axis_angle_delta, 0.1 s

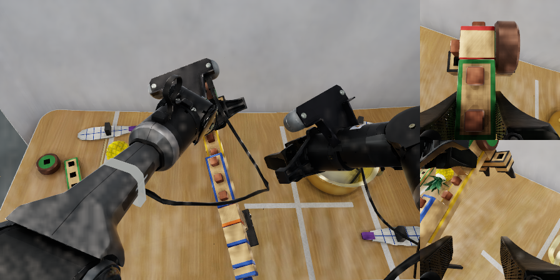R 268 -80 200, 43 55 -72, 64 -74 -18, 50. L 366 55 178, 64 -11 -76, 19 -94 29, 31. Camera -51 43 661, 60 0 -80, 0 -100 0

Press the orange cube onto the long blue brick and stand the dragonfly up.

right gripper: 5.1
left position: 2.0 -2.0 -2.9; rotation: 0.75 0.48 -0.44 16.8; gripper: 1.8
